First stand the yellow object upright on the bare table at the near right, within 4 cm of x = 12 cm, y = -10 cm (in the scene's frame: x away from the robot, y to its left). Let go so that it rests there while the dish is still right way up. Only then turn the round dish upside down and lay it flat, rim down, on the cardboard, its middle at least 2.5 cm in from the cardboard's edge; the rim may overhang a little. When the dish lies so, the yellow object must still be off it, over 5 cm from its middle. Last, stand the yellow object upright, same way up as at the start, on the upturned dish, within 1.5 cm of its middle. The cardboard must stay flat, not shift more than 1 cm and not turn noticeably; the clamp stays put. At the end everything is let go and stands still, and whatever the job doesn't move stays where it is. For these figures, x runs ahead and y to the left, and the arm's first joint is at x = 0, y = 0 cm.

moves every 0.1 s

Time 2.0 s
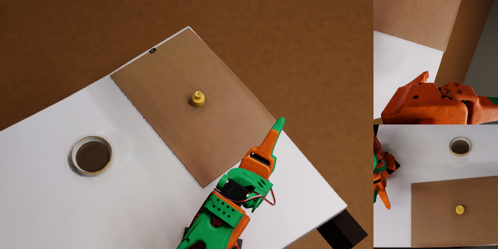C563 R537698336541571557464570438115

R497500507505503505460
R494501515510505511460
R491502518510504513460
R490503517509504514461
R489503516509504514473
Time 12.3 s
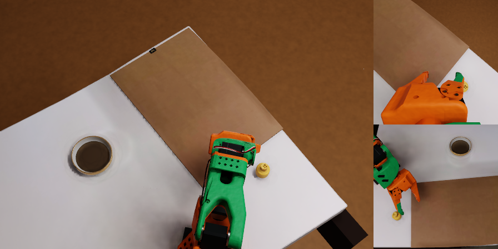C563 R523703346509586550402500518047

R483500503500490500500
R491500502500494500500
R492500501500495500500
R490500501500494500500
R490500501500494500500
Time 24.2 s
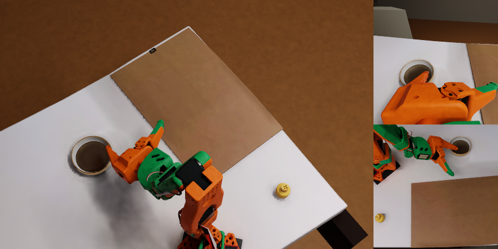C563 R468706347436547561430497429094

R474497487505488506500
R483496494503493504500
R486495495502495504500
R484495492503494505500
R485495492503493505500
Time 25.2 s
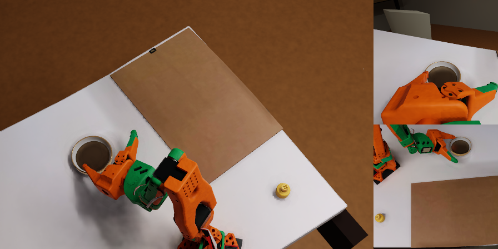C563 R459708339424542550444496417094

R489494496502496504500
R491494498502497504500
R493494499502498504500
R494494500502499504500
R494494500502499503500
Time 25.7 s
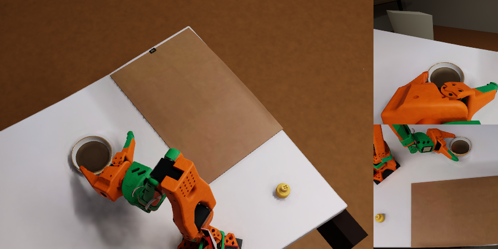C563 R458708339423540549445496416094

R494494500502499503500
R494493500502499503500
R496495499
R498498500
hold
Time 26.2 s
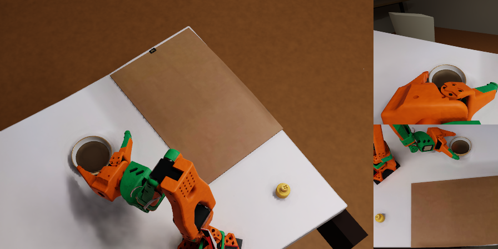C563 R456707339422539548446496416094

hold
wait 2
R496506500500499500500
R492511500
R493511500
R496509501500500500500
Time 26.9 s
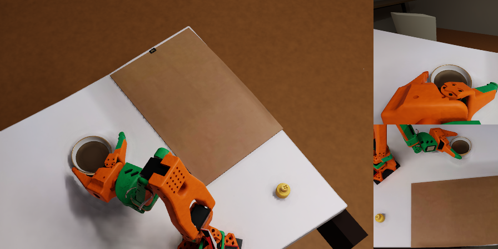C563 R454710339420538547448496415094

R499508501
R500508500
R499507500
R499507500
R499507500
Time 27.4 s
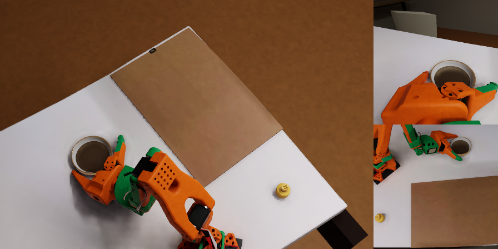C563 R453713339420537547448496414094

R501506501
R501504500
R502503500
R501502500
R502503500
R501502500
R501502500
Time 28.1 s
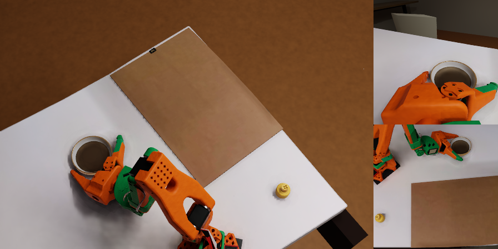C563 R452714339419535547448496414094

hold
R501502500
hold
R501500500500500500464
R501500500500500500464
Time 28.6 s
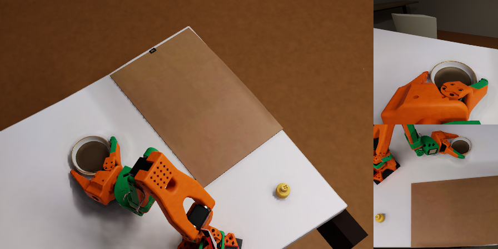C563 R452714339419535547448496414078

R500499500499500500474
R500498500500500500485
R500492500500500500486
R500485500500500500486
R509483511500506500490
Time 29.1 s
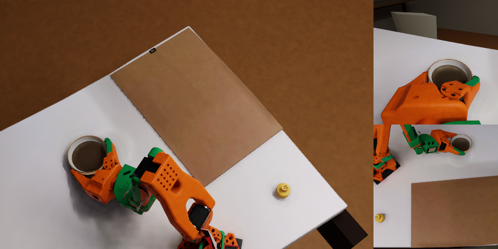C563 R453711339420537547448496415073

R516482524501512501490
R516488522501511501490
R517491521501511501490
R523493525500514500490
R519494522500512501490
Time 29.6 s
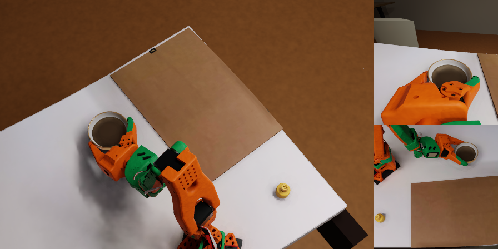C563 R462707351432537563431496427073

R521495520501512501490
R526494523501514500490
R522494519501512500490
R523495517501512500490
R529495519501514501490
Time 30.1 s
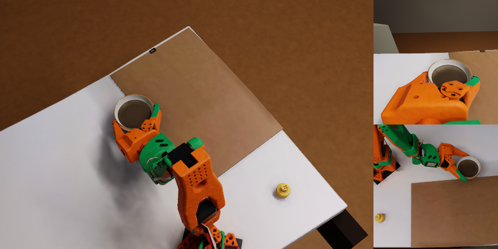C563 R474705361447537576417496444073

R525496516501512501490
R525496514501511500490
R531496515501514500490
R526496512501512500490
R527497510501511500490
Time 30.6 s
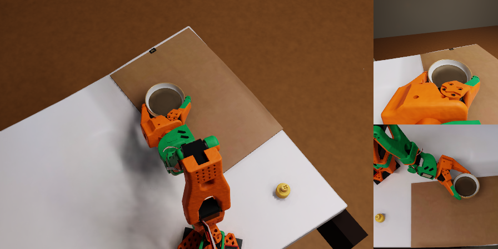C563 R487705368464537586407496463073

R529496510501512500490
R527496509501511500490
R515496505501506500490
R513497503501505500490
R515496504502506501490
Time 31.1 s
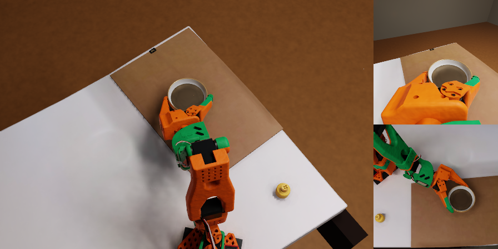C563 R497704371477538590403496477073

R515497503501506500490
R512497502501505500490
R510496502502504500490
R509497502501504500490
R510497502501504500490
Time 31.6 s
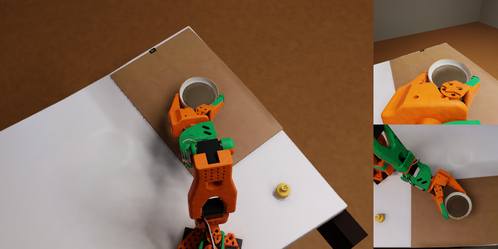C563 R502704372484538591401496484073

R510497502501504500490
R509497502501503500490
R506497501
R503497501
R502496501
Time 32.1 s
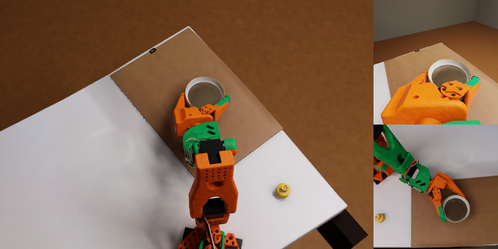C563 R504704372487538592401496487073

R502497501
R502497501
R502497501
R501497501
hold
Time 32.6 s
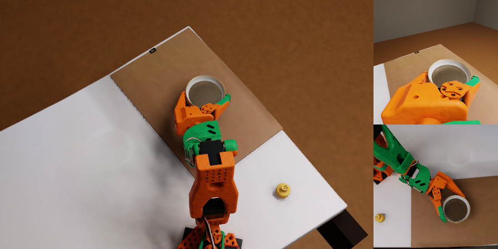C563 R505703372487537592401496488073

hold
hold
R500500500505492479505
R500500500509484459500
R500501499509483454500
R500502499508484453500
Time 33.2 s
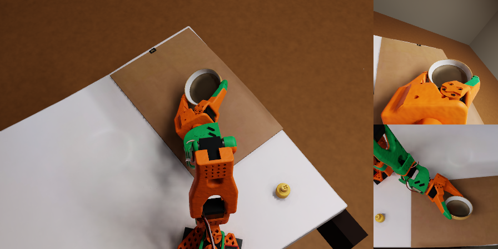C563 R505703372487533594420552471073

R500501500508484453500
R501501500508485453500
R500501500509485453500
R500500500509486452500
R500500499508486452500
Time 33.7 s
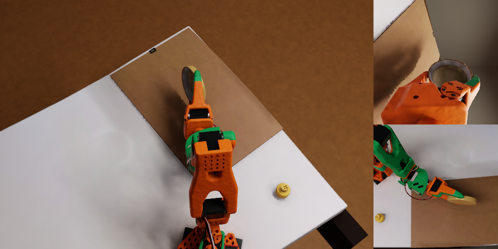C563 R505703372489529595502596471073

R500500500508487453500
R500500501509487451500
R501501500509488451500
R500500500508488452500
R499498501508488451500
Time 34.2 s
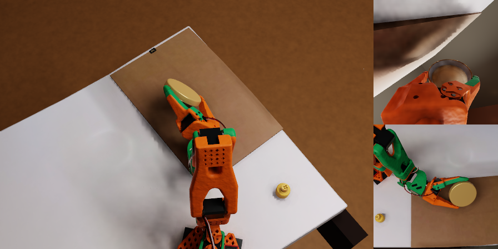C563 R505704372490524596584555495073

R499499501508489452500
R500499501508490452500
R500506501506494472500
R501513501505499495500
R500514501503500500500
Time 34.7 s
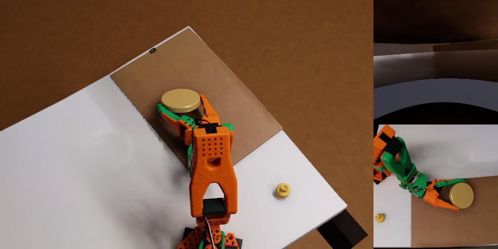C563 R505707372491519598600504509073

R500511501503500500500
R500510499499500500500
R500512496492500500500
R500512495490500497500
R501512495490499494500
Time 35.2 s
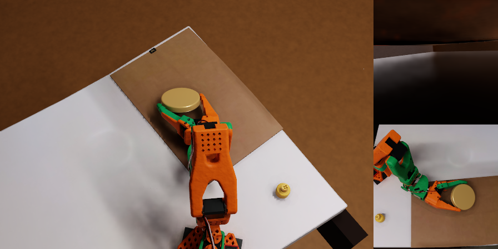C563 R505707373491517598600504509073

R501512494491499496500
R500514493491499495500
R500516491489498493500
R501516491489499494500
R501516491490498494500
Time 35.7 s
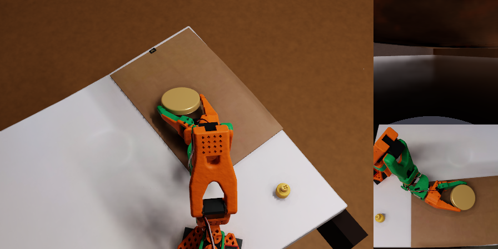C563 R505709373491522597599496510073

R501516491490498493500
R501516491490498495500
R500514491492499496500
R500511493495499498500
R500510494495499499500
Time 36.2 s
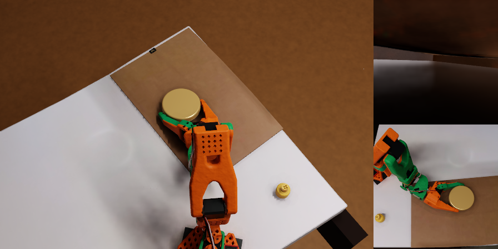C563 R505712371491528596599491512073

R500509494495499499500
R500508495496499499500
R500507495496499499500
R499506495496499499500
R499505497
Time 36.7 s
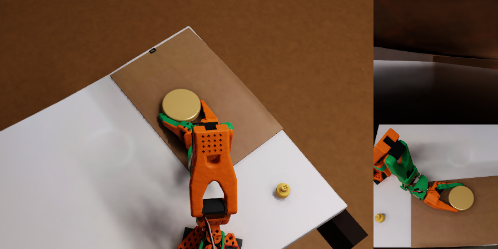C563 R506712371491528595599490512072

R499504497
R500503497
R500504498
R500503498
R500502498
R500502498
R500502499
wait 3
R500500499500500500514
R501498499500501500514
R503493499500501500511
R503487500501502501500
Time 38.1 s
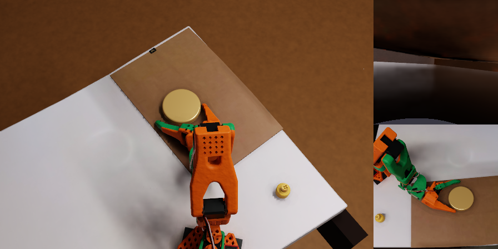C563 R507713369493534594599490511085

R503479501
R503472502505501501500
R509464500504505502500
R516458498504508502500
R522465496502511502500
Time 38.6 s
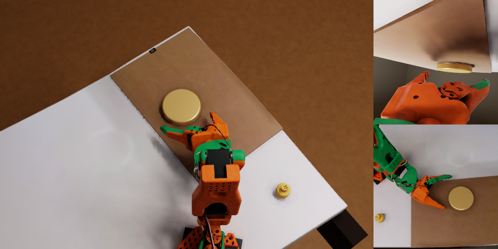C563 R511707362499550587599490507085

R525472495500514503500
R524477496500514503500
R524479497501514502500
R523481496500514503500
R522482495501514503500
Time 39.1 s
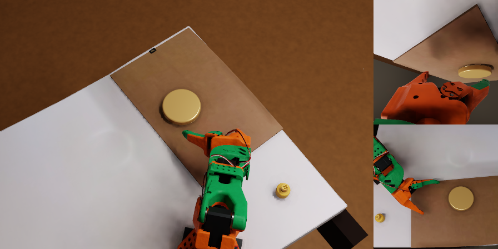C563 R522706353515569571599494486085

R521481496502514502500
R521481495501514502500
R520481495501514502500
R519482495502514502500
R514482503507509499500
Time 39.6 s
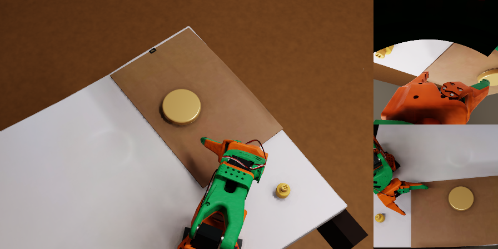C563 R529706344522583552594497466085

R512482504508508498500
R513483501505510500500
R514483502505510499500
R511484506508506497500
R510485506508506497500
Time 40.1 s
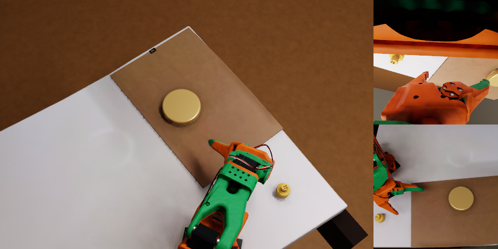C563 R532706339523587543590498456085

R510485505507506497500
R510485505508506497500
R511485505508507497500
R511485505507507497500
R510485506507506496500
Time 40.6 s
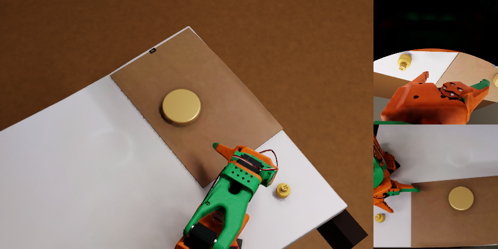C563 R533706336523591536586499449085

R510485509509504495500
R510485511510503494500
R509485511510502494500
R508485511510502494500
R508486511510502494500
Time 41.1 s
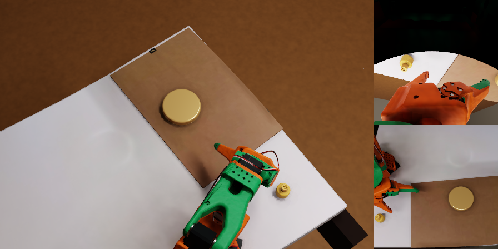C563 R533706336523591535585499448085

R508486511510502494500
R506490507507502496500
R504494505504501497500
R502496503503500498500
R501498501
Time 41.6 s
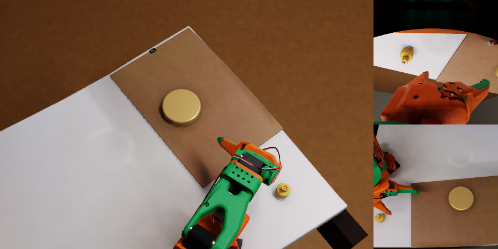C563 R535703338526588540584499447085

hold
hold
hold
R509500493500508500460
R517501485500516500460
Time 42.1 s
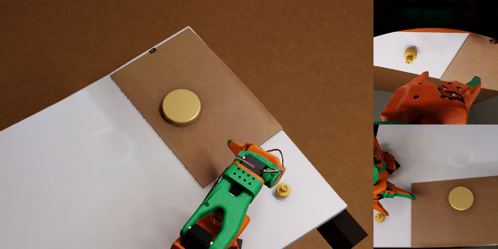C563 R538703336530587539580499440065

R518503481500518500471
R517504480500518500491
R512511480499516501500
R508515485499512501500
R505514489499508501500
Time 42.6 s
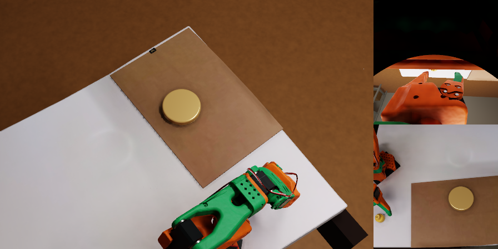C563 R546706328542586531560499420046

R502513494499504501500
R499514496
R498513498
R499511498499501502500
R499508498
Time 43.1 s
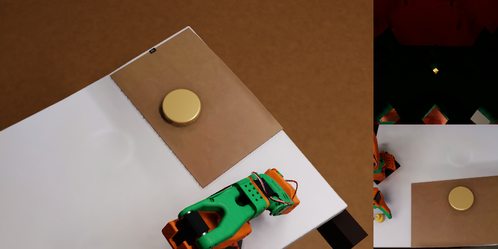C563 R547711327543586529558499418046

R498508498
R498509498
R498510498
R498507498
R497504498
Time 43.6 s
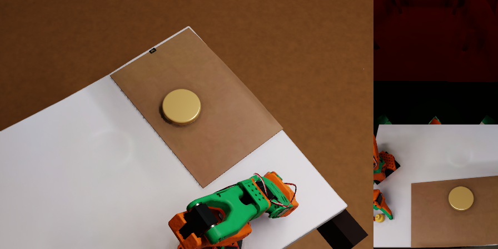C563 R547714326542586529557499418046

R498502499
R498502499
R498502499
R498502499
R498502499
R498502499
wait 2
R499501500500500500463
R499500500500500500463
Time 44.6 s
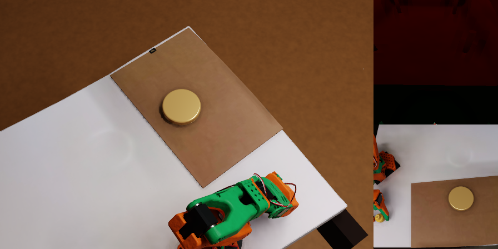C563 R547713327544585530558499418029

R499500499499500501474
R500500499499500501487
R500485500500500500487
R500470500500500500487
R504476502502500497490
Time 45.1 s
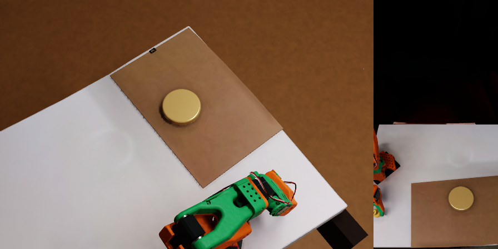C563 R545709325538588526558499418023

R506488504503500496490
R503496502502500497490
R503496502502500497490
R503496502
R503495502
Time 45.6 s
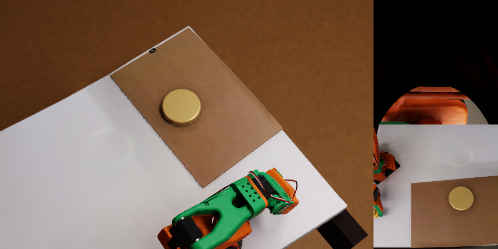C563 R545708326540588527558499418023

R502497502
R502498501
R501498501
hold
hold
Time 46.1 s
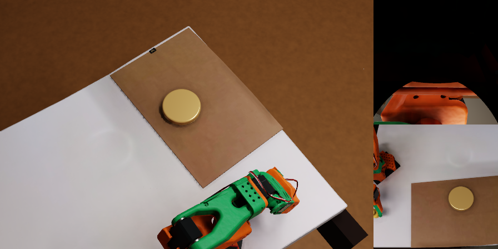C563 R545708326541587528558499418023

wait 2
R498497514500492500490
R496493527500484500490
R491493532499480500490
R489494533500480500490
R485496532500480500490
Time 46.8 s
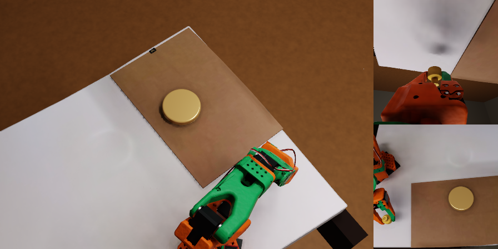C563 R542704339532587539578499437023

R482496532500480500490
R488498519499488500490
R486499518500488500490
R479499524499484500490
R484499518499488500490
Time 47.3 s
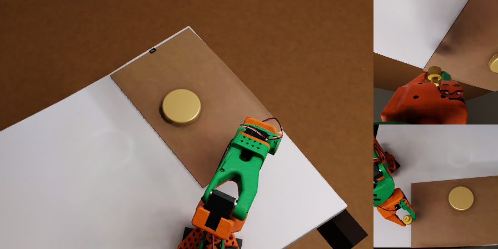C563 R534702351521587545591499459023

R482500517500488500490
R475501520499484500490
R480500517500487500490
R479501515500488500490
R471501517500485500490
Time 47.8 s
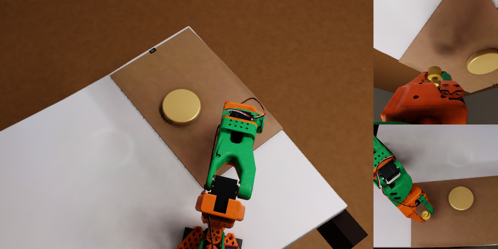C563 R524702360510587549598499481023

R475501514499487500490
R475503512499487500490
R469505513500485500490
R472505510500487500490
R476506507500489500490
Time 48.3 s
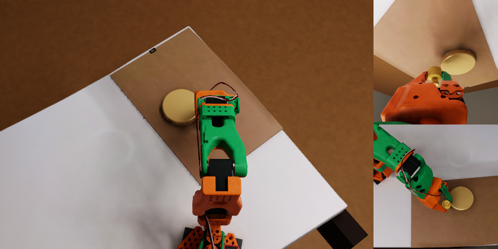C563 R511704366499587550600499503023

R477508506499490500490
R479507505499491500490
R484505503500493500490
R487506502500494500490
R490507501500495500490
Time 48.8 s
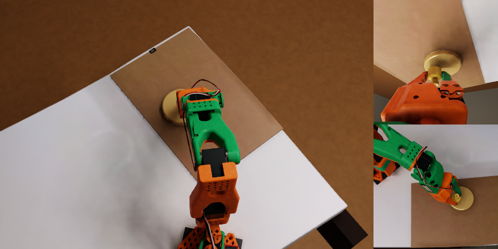C563 R503707368493587550599499514023

R491507501500496500490
R492506500499497500490
R493505500499497500490
R495505500
R495507500500497500490
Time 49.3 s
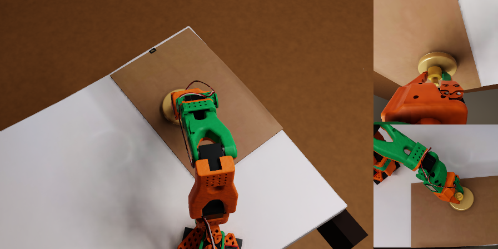C563 R500709369492587549598499518023

R495507500
R496505499
R497503498
R497503498
R498503498
R498503498
R498503498
R498503498
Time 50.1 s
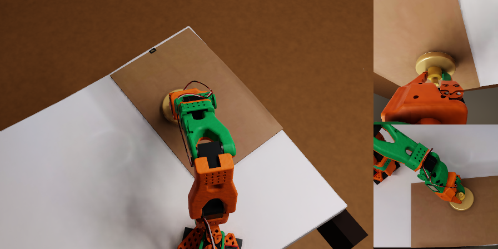C563 R500709370491586551598499519023

R499502498
hold
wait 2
R500499500500500500524
R501497500499500500524
R502491500499500500518
